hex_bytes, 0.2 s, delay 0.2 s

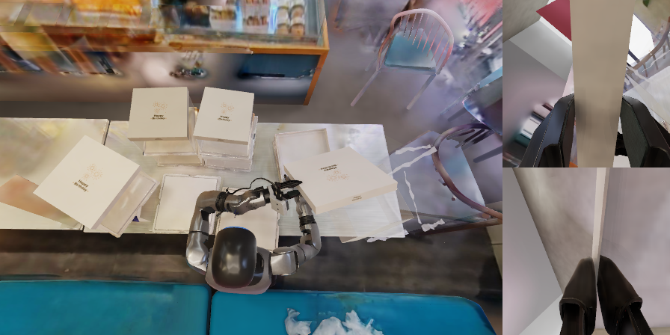R 221 856 338, -2 -76 65, 19 -64 -74, 2. L 165 768 215, 96 -4 26, 20 77 -61, 30. Camera 1150, 1 94 35, 100 -1 0

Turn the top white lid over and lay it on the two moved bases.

7FE81480B7CE7ED805FFF81880A8007F480D831FFF
